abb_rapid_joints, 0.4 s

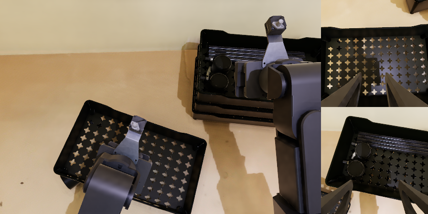R joints -36 1 8 -88 -4 -4 86, 577 -159 225, 60 5 -80, 8 -100 0, 74. L joints 15 -9 -25 108 3 5 -88, 429 112 137, 53 -4 -85, -33 -93 -17, 38. Camera 279 36 692, 43 1 -90, 0 -100 -1
T_ROB_R: MoveAbsJ [-36.0,0.8,7.7,-87.7,-3.9,-4.0,86.2], vmax, fine, tool0;
T_ROB_R: g_MoveTo 74.2;
T_ROB_L: MoveAbsJ [15.1,-9.0,-25.1,108.1,2.7,4.8,-87.8], vmax, fine, tool0;
T_ROB_L: g_MoveTo 37.9;

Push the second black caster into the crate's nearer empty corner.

T_ROB_R: MoveAbsJ [-53.7,2.5,20.5,-59.5,-15.3,-10.4,89.4], vmax, fine, tool0;
T_ROB_R: g_MoveTo 76.0;
T_ROB_L: MoveAbsJ [15.2,2.8,-36.3,98.7,-10.8,9.1,-85.8], vmax, fine, tool0;
T_ROB_L: g_MoveTo 39.1;
